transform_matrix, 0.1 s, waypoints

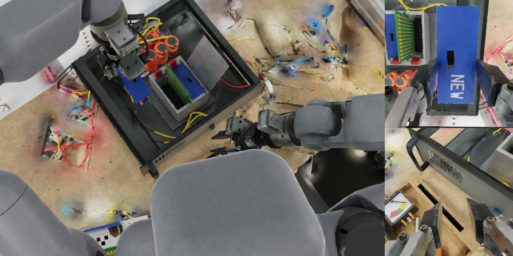R 288 -65 139, 17 66 -73, 96 -27 -2, 32. L 441 106 283, -16 -7 -98, -43 90 0, 41. Camera 4 45 1293, 28 -5 -96, -19 -98 0
right matrix: 0.212 0.962 0.174 0.288 0.699 -0.273 0.661 -0.065 0.683 -0.019 -0.730 0.139; gripper: 0.032
left matrix: -0.890 -0.427 -0.159 0.441 -0.420 0.904 -0.072 0.106 0.175 0.003 -0.985 0.283; gripper: 0.041

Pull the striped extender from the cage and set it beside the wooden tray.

right matrix: 0.414 0.840 0.351 0.343 0.617 -0.542 0.571 -0.045 0.670 -0.020 -0.742 0.169
left matrix: -0.891 -0.427 -0.157 0.442 -0.420 0.904 -0.074 0.106 0.174 0.000 -0.985 0.282; gripper: 0.000
